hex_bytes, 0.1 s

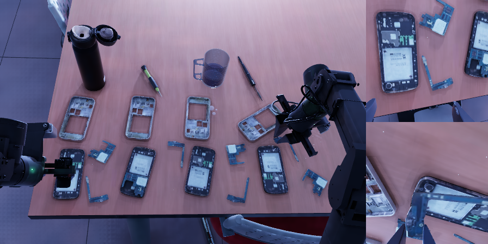R 304 802 441, -25 97 0, 35 9 -93, 14. L -235 745 303, 27 90 35, 96 -25 -8, 70. Camera 868, 5 86 51, 100 -6 0

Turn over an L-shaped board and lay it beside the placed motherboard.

7797FA8018297807E3E8480583E80C76D81D80A48B
